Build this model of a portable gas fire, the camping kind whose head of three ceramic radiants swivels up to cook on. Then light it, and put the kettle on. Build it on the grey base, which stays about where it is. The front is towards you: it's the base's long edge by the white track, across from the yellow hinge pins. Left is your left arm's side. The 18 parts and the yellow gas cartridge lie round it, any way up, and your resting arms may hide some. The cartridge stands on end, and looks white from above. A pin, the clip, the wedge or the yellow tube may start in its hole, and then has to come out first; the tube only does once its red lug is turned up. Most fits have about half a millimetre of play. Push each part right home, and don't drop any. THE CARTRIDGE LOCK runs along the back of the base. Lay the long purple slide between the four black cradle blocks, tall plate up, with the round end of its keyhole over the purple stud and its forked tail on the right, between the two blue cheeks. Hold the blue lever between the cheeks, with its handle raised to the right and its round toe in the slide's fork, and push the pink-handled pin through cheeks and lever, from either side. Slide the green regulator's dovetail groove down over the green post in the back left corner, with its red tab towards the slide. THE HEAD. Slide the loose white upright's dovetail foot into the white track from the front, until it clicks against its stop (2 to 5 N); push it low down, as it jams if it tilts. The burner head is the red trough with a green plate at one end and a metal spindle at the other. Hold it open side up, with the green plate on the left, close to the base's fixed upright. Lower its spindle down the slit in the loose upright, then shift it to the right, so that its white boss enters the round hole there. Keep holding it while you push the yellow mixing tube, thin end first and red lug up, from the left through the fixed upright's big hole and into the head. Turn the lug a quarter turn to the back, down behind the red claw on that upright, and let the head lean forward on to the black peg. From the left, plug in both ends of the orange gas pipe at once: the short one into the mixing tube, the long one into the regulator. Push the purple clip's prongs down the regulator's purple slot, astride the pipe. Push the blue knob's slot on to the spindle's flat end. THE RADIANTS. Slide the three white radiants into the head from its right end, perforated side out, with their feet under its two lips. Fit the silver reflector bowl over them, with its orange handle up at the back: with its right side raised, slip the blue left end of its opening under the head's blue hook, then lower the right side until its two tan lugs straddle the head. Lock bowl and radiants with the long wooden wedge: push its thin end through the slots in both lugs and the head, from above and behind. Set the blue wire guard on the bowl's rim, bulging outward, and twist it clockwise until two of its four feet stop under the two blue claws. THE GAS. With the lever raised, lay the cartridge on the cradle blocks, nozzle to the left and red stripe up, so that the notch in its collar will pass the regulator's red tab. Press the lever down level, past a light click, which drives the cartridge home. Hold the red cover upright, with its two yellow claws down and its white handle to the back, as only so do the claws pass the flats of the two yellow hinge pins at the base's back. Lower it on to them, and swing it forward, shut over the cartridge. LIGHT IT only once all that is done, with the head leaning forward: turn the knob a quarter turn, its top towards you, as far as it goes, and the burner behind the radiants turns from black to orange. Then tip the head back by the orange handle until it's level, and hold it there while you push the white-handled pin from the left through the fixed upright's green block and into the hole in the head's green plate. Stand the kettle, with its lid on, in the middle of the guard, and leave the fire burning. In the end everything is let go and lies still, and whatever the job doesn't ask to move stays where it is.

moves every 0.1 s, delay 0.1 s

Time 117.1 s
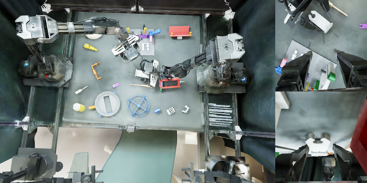C580 R503755322423562513483499402053 L494731341528593476416512447049

R498500504
R498500504
R498500504
R498500504
R499500503
R499499502
hold
